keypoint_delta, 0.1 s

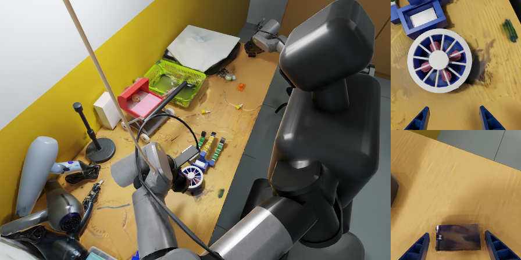R 337 837 1181, 2 79 62, 100 0 -2, 51. L -45 744 333, 32 90 28, 67 0 -75, 45. Camera 866, 0 81 59, 100 0 0

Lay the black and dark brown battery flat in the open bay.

R501506501496500500505500499 L500500500503500496497500503
